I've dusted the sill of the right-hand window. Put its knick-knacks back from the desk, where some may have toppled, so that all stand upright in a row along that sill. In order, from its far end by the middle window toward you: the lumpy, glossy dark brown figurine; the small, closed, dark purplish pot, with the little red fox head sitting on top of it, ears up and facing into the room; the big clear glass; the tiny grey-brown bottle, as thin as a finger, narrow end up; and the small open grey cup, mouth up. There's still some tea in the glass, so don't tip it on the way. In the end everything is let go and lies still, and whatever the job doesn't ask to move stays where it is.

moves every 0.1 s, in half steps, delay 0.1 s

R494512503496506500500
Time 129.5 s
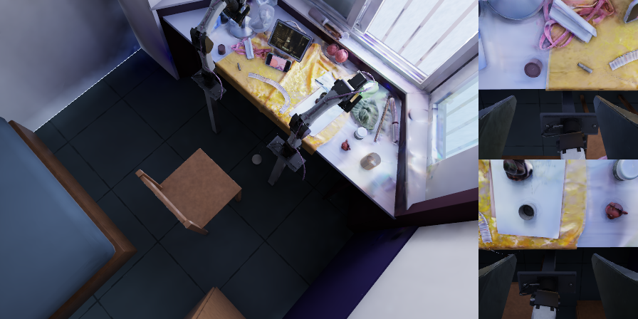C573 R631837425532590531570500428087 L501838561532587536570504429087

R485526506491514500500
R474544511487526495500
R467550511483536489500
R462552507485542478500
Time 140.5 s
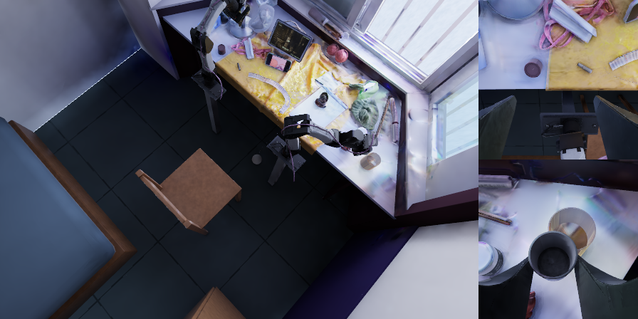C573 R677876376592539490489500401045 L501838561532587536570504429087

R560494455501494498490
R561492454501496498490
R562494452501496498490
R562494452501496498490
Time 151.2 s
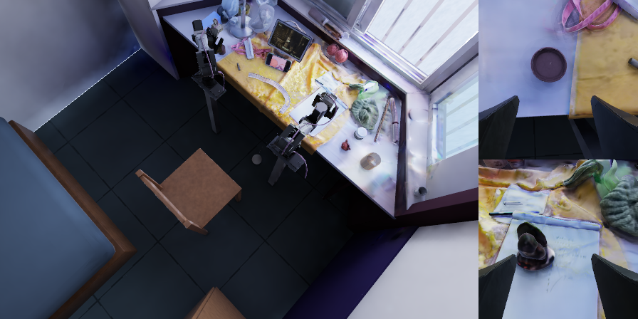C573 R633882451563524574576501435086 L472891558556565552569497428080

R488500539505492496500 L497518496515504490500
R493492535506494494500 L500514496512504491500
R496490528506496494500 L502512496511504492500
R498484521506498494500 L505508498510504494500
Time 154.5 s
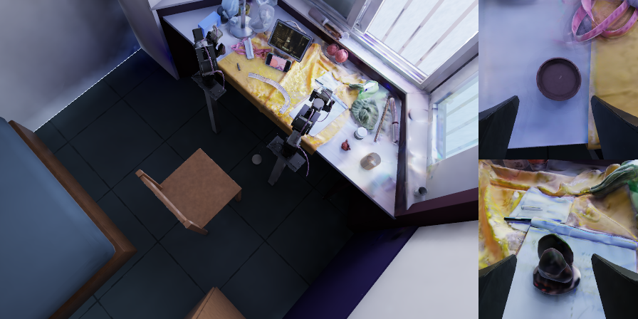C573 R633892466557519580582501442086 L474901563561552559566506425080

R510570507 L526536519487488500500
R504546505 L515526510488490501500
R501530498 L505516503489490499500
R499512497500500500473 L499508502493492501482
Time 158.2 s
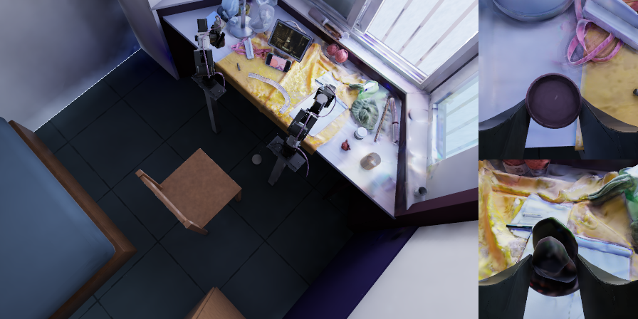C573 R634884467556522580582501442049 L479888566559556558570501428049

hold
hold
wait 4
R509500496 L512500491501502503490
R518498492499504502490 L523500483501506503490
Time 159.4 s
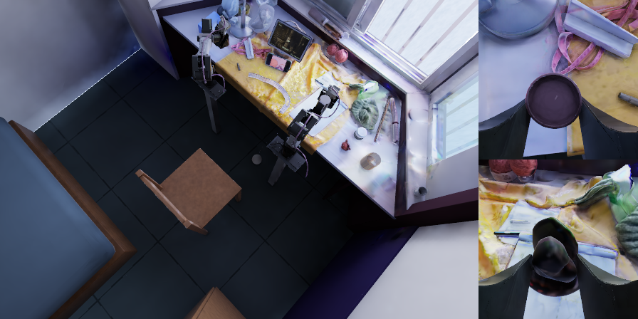C573 R641882463561520577578501437049 L487884562565552555562505422049

R560500469496512503490 L557532437486504504490
R560504469496512503490 L555532441486502504490
R559510471495510504490 L554532443488500505490
R562516470493512505490 L552534446490498506490
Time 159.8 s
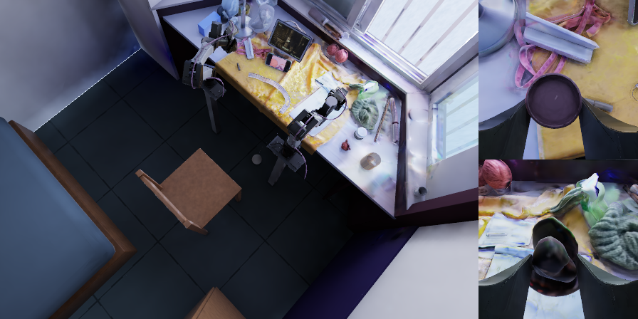C573 R651878458568517571572501430049 L500883552571552547552504415049

R560518469493512505490 L550532450490496506490
R560516469494512506490 L547532455492496507490
R563518468494512506490 L548532458492496507490
R563518468494512506490 L548532458494496506490
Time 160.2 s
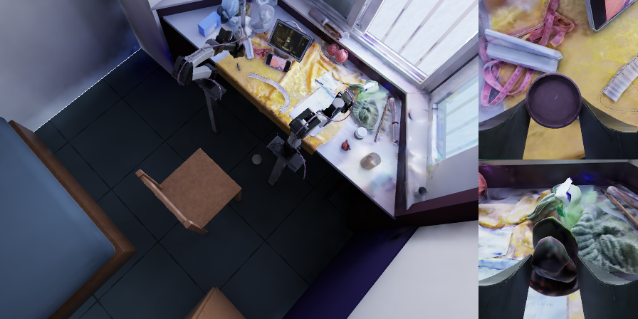C573 R662876452574517565565501424049 L513882542576552539544503410049

R563518468493512508490 L548532458495496509490
R561518467493512508490 L549530460496494507490
R563516468494512506490 L550526463498494508490
R563516468494512506490 L553516465500496504490
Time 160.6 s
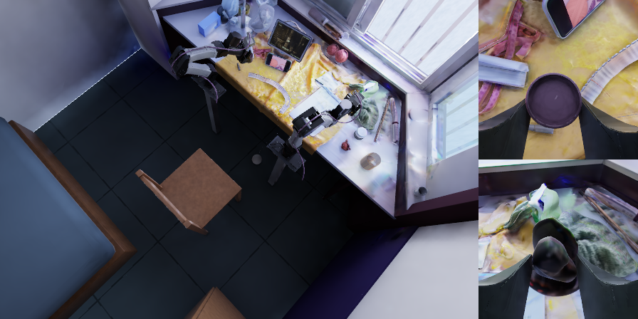C573 R672875447580518558559501419049 L524885532578555531536502407049

R564520466496512507490 L558508468501496503490
R562520465496512507490 L565496469504498497490
R562520465496512507490 L567494468504498497490
R564520466496514507490 L565498464503500499490
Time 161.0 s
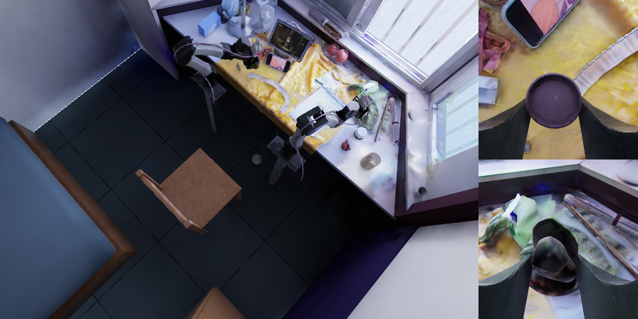C573 R683873441584518551552501414049 L534887524578558524529501404049

R564520466496514507490 L566498463503500499490
R565520464495514509490 L568498462504502497490
R567520461495516509490 L568500462504502497490
R567520461496516507490 L567502461504504497490
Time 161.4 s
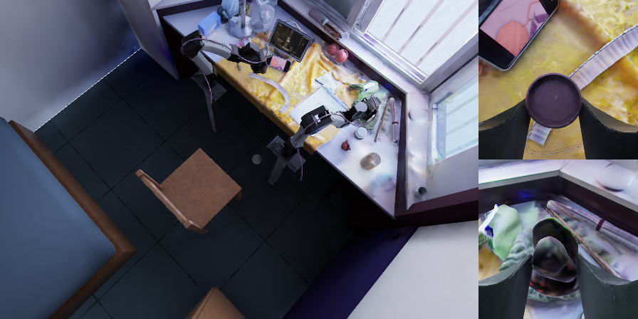C573 R693872437587518545546501411049 L546888515579558518522501402049

R568520459496518507490 L568502459504504497490
R567524456498520508490 L570502458504504497490
R568524455498520508490 L568502457504504497490
R568524455498520508490 L568504457504504497490
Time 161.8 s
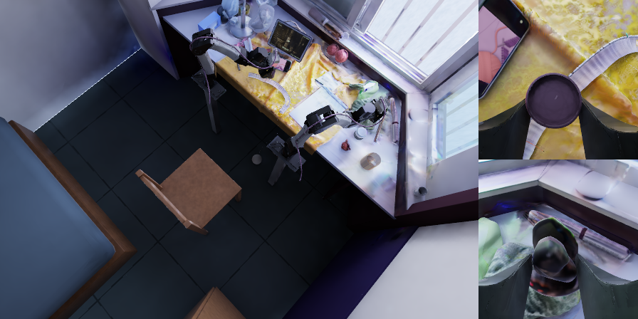C573 R703870432591518539539500408049 L557889507581558512514501401049

R569524453498520508490 L569504456504506497490
R568524455498520508490 L569504456504506497490
R569524453498520508490 L570506454504506497490
R569524453500520509490 L571506449504508497490
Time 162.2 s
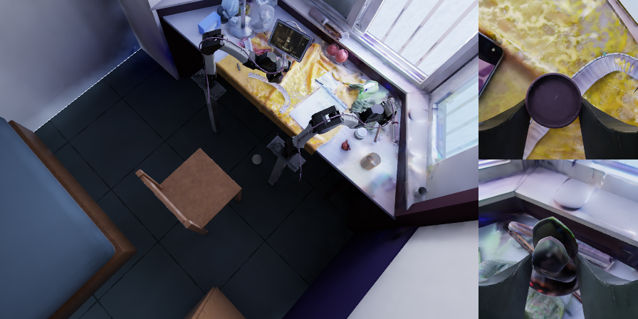C573 R714869426594518531531500405049 L569890499581558506507501400049

R568526455500522509490 L569508449504510497490
R569526453500522509490 L569510449504510497490
R569526453500522509490 L570510447504512497490
R567526452500522509490 L568512446503514499490
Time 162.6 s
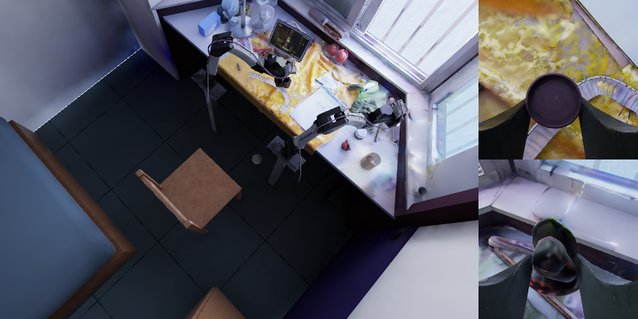C573 R725867421596518522523500403049 L581891491582557501501502400049

R567528452501522507490 L567514443504514500490
R569530453501520507490 L565518442504516500490
R568534455500520509490 L563520438504516500490
R570538458501518510490 L564522441504514502490
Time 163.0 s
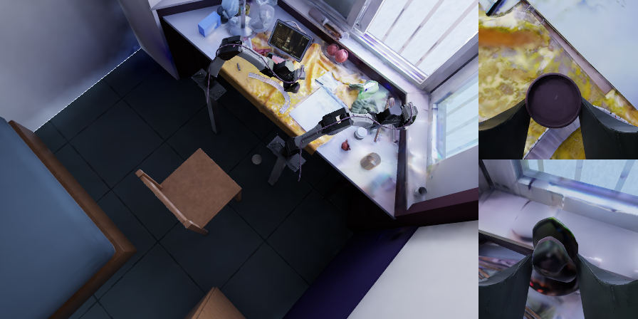C573 R735866416597518514515499401049 L594892483582556495493501400049

R573540462502518508490 L565522442504514502490
R571542466501516507490 L566522445504514500490
R571548470501514507490 L567526448504512500490
R571554475500512509490 L570530451504510500490
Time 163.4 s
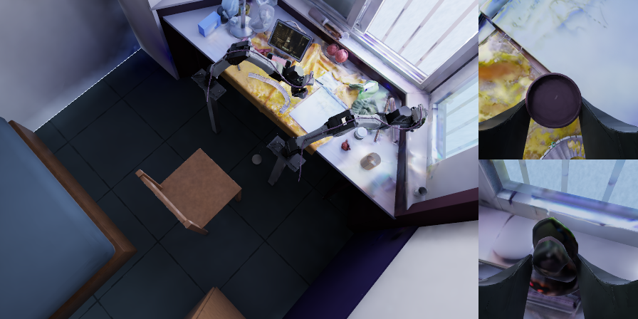C573 R747866412598518508508500400049 L606894475582557489485501401049

R571556477501510507490 L570532454503508499490
R547552480501508507490 L543526466503506499490
R532556483501506507490 L538526473
R524556486502506508490 L538524475
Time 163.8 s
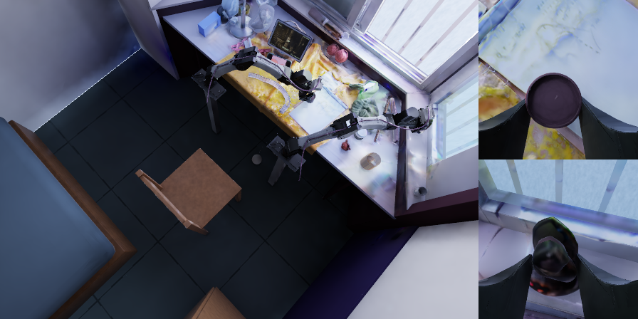C573 R757868411598518505506499400049 L617897470581557485481501402049

R524556486501506507490 L544526474
R515558485501504510490 L523526478
R509562484501504512490 L512534482
R507562483501504510490 L507534483
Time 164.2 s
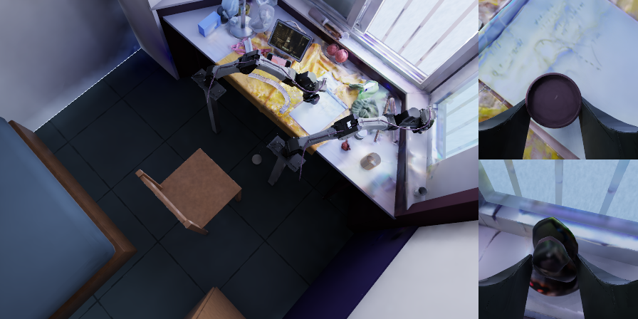C573 R759870411598518505505500400049 L623899469581556485481501402049

R508558486500504509490 L507536483
R508562486500504509490 L501538485
R507562488501504507490 L501534485
R505562487501504507490 L501530485
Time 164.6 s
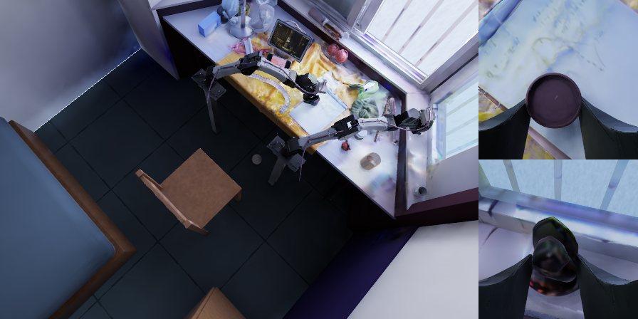C573 R759872411598519505505500400049 L624902469581557485481501402049

R503562486500504509490 L499534486
R501574485501504512490 L496540486
R500574487501504512490 L494538485
R500576487500504513490 L491538486504500505490
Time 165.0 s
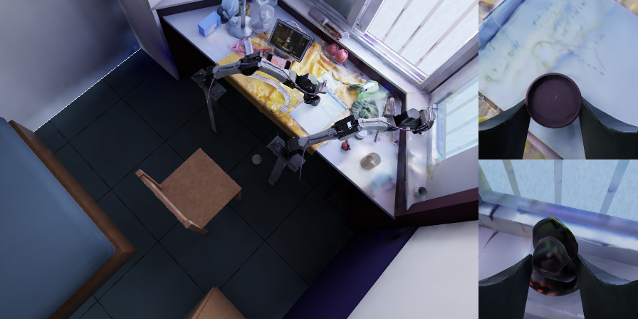C573 R760871411599516505505500400049 L625903468582555485481501402049

R499582486499504515490 L491536488504500505490
R499582486499504515490 L491534486504500505490
R499582486499504515490 L491532486504500505490
R499582486499504515490 L491530486
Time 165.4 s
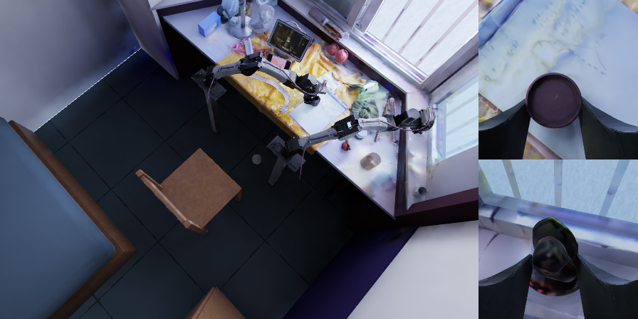C573 R760871411599516505505500400049 L625904468582556485481501402049

R499574486500504513490 L492526489
R499550488500504509490 L493520496
R500518496 L496520500
R499512497 L496520500
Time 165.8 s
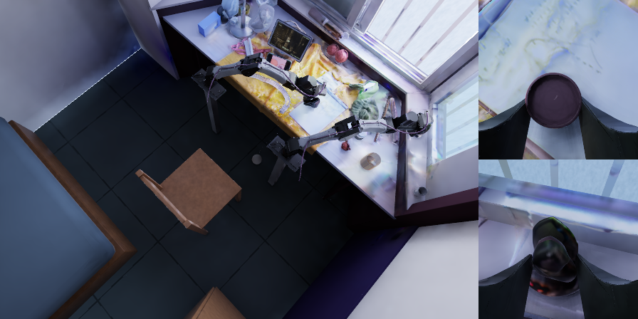C573 R760879410598520504504500400049 L624905467581556484480502402049

R498512499 L496520500
R498512499 L495520502
R498512499 L495520502
R498510499 L495520502
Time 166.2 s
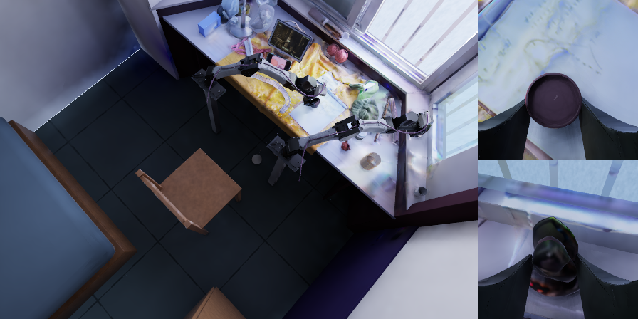C573 R760879410598520503503501400049 L625905466582556485480502402049

R498510499 L495518502
R500510500 L495518502
R498510499 L495518502
R500510500 L495518502
R500510500 L495518502
R500510500 L495518502
R500510500 L495518502
R500508500 L495518502
R500508500 L495518502
R500508500 L495518502
R500508500 L495518502
R500508500 L495518502
R500508500499500502528 L495518502501500503528
R500508500499500502528 L495518502501500503528
R500504500499500502523 L492516502502500505524
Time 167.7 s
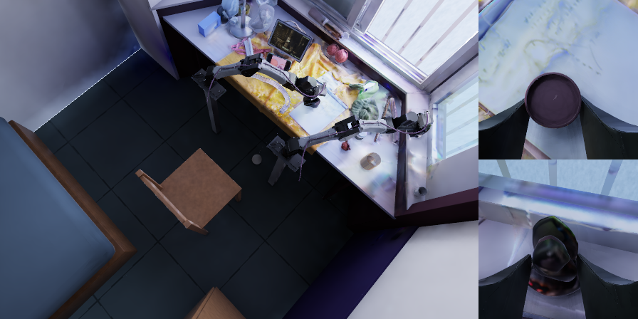C573 R760882409597522502503500400063 L624907466581556485480502402063

R500474504503498495500 L497496505
R500464504504496493500 L499494506
R500466504503498495500 L499494506
R500466504503498495500 L499494506
R488460505503498495500 L487484507
R475454505503498495500 L476476507
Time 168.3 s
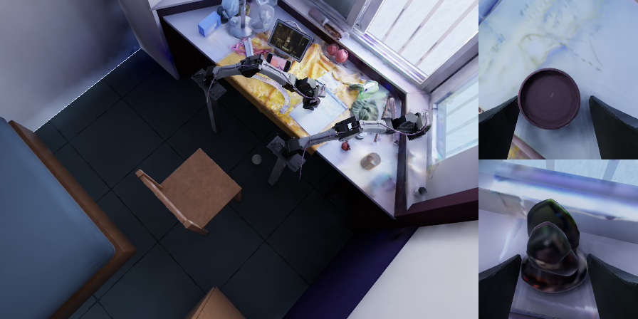C573 R759885409597524502502499400076 L624908466581557485480503402076

R451440503503498495500 L452462513
R437428502504498493500 L437446516
R429412505503498490500 L434430517
R427402508504496488500 L437418520497498494500
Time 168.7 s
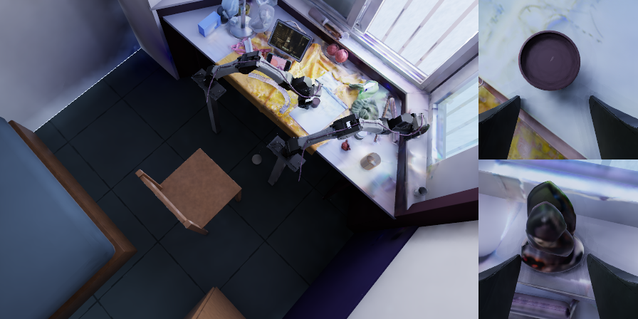C573 R751884407596527502502498400076 L614908468578561486480503402076

R424404511503494490500 L440408522493496492500
R424412514503494490500 L445396522491494491500
R423434524502488492500 L448394529486488492500
R421452537501482494500 L448402538484484496500
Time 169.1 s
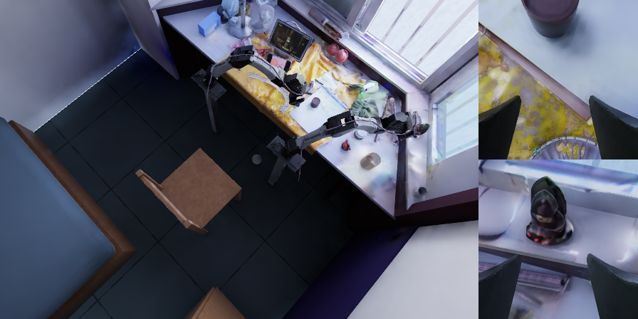C573 R738875405596526502502499400076 L600905471573566487480502402076

R418464547499478497500 L447416544483480502500
R419470554497474496500 L444424545482478504500
R419468556498470495500 L443428542482476504500
R419470554498470495500 L443426542480476503500
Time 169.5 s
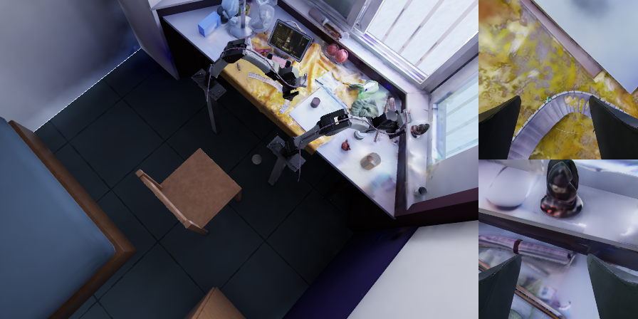C573 R725876409595529509510498401076 L587900479567573491489497401076

R419474554498468495500 L446428541480474503500
R419474554498468495500 L445432543480472503500
R418476556497468496500 L444436540480472503500
R419476556498468495500 L444442540480472503500
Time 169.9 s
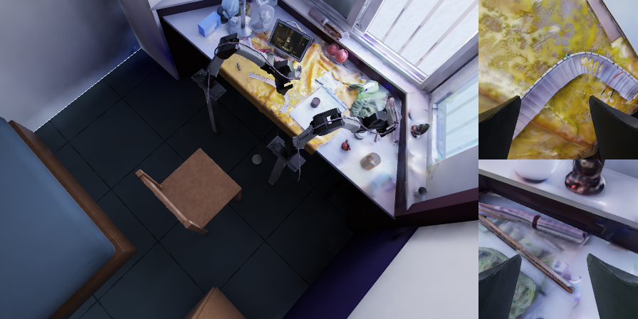C573 R711877414593532520523497403076 L574897486559581496503492400076

R419478556500468496500 L446444541480470503500
R419482554500468496500 L445448543480468503500
R417482553500468496500 L445452543480466503500
R417484553500466496500 L445456543479464505500
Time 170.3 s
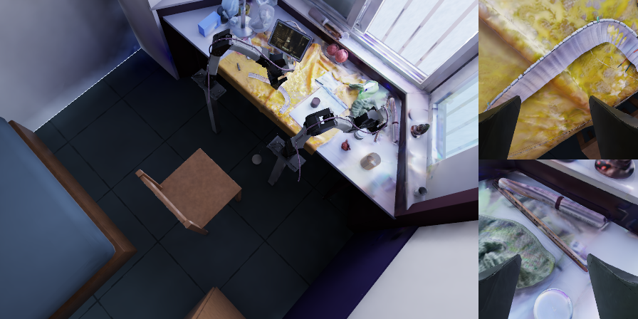C573 R698878419588535532535497406076 L562895494550587500520488403076

R417484553501466494500 L445458543481462506500
R417486553500466496500 L447462544481458506500
R415490552500466496500 L447466544482456504500
R415490552500466496500 L447468547482454504468
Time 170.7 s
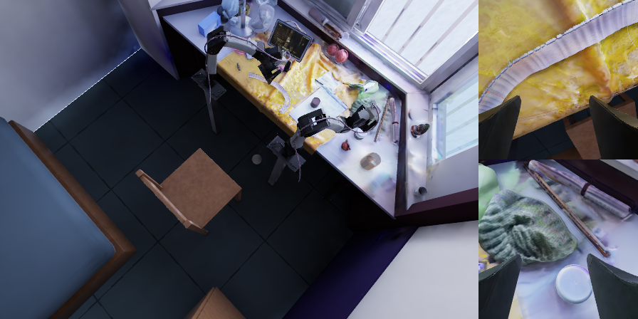C573 R685880424583536544548497412076 L549894502538592503541486410076

R414496549501466498500 L447472547484452505468
R414500549501464498500 L450474546484452505482
R413502548501464498500 L453478545485450503500
R410506549501464498500 L456480544485450503500
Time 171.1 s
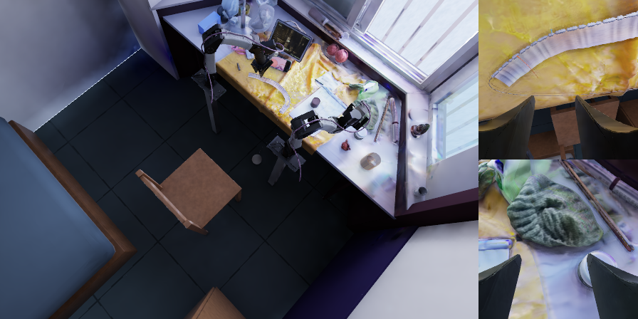C573 R673881429575536555560497420076 L536894511525597504563487423045

R408508548501464498500 L457482542485448503500
R409508546501462498505 L461484543486448501500
R412508545503462499505 L462486541487448502500
R412510545503462499500 L464488542488448501500
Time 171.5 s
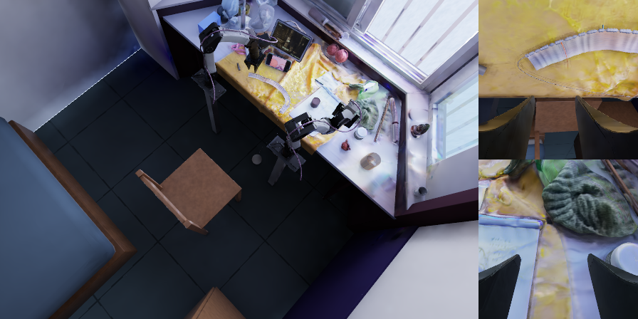C573 R659885435565538566572497430079 L526895518514599503582490444045

R410512545502462501500 L466490541490448501500
R408514544503460499500 L466492541490448501500
R409514542503460499500 L469492540490448501500
R409518542503460499500 L469496540490446501500
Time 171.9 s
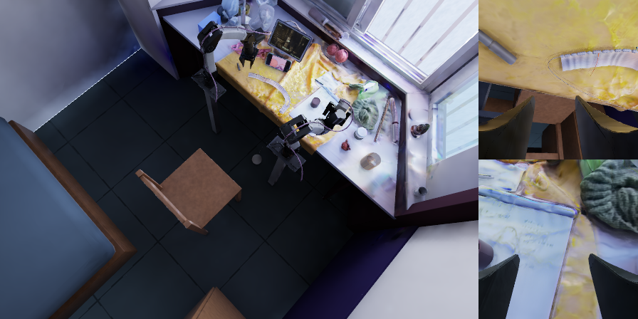C573 R646889440552539576582499443080 L517896525505600500594495468045

R411514543504460497500 L469498540489446503500
R439504533505470496500 L484498525494462499500
R445502530506472497500 L489500524494466499500
R448502529506472497500 L488502523494468499500
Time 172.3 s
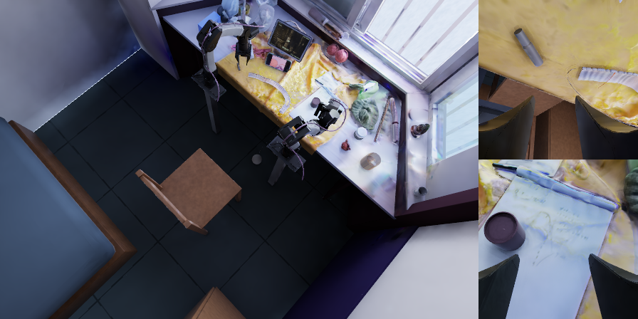C573 R635893444539540583590501457080 L511897530500600495600499491045

R442508528505470498500 L486502526493464501500
R456502522504478497500 L494500519496474498500
R462502520503480499500 L497498514496478498500
R464502519503482499500 L497498514497480496500
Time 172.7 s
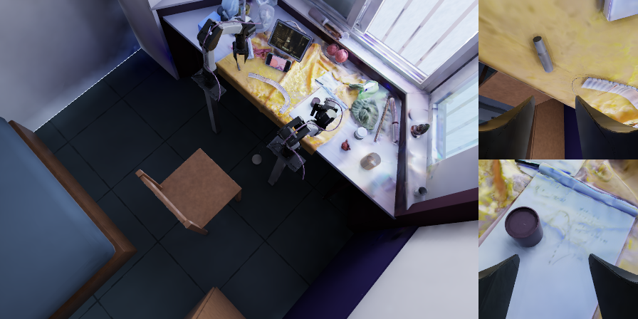C573 R629895447531539587594501466080 L508898533498600492600503504045

R464504517503482499500 L496498516497478496500
R466504516503482499500 L499498515497480496500
R469504515503484499500 L500496513497482496500
R471504516505484498500 L501496512497484496500
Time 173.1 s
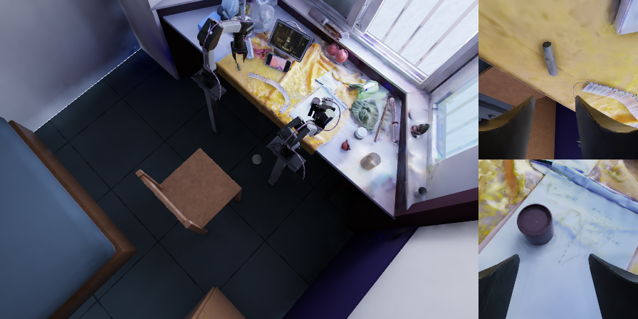C573 R626896448526539588596501471080 L506899535496599489599505512045

R472506514504484500500 L501496514500484496500
R470508513502484501500 L503496515500484496500
R475504512502486501500 L505494512501486494500
R481500510502488501500 L509494509501490494500
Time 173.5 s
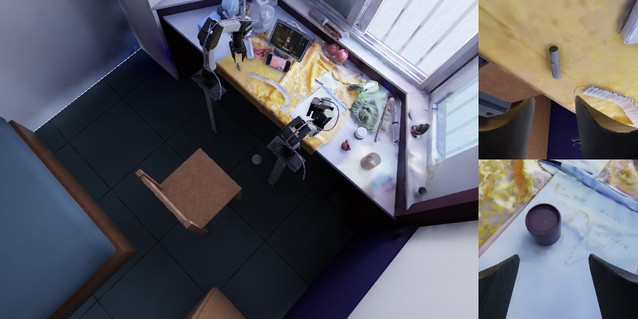C573 R624897449523538590597501475080 L504900536496599487598507517045

R485500508502492501500 L510492507501492494500
R486498509503492499500 L510492507503492495500
R486500509503492499500 L509492509504494493500
R486500509502492501500 L509492509504494493500
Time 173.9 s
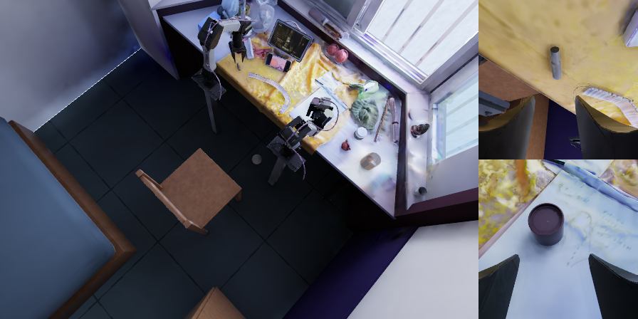C573 R623897450522538590597501476080 L504900536496599486598507519045

R488500505502494501500 L508492507503496495500
R492500502 L507492504
R495500502 L506492506
L504494505
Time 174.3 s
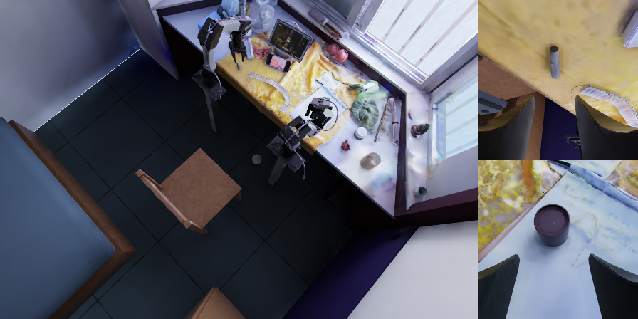C573 R622897450519537591598502479080 L505899536497599486597506521045

L504494505
L503496504
L503498504
L503498504
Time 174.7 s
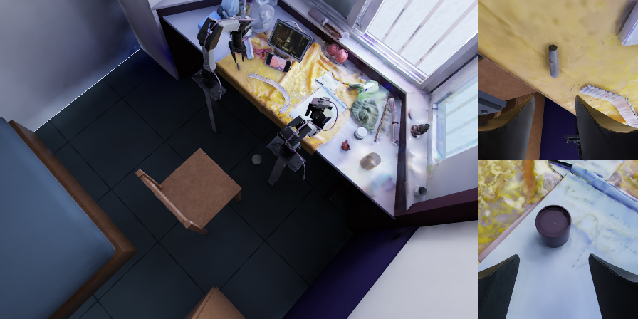C573 R622897451519537591598502479080 L505899536497599486598505522045

L503498504
L503498504
L503498504
L503498504
L503498504
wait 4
R502504508 L498508499
R503510515 L497514501
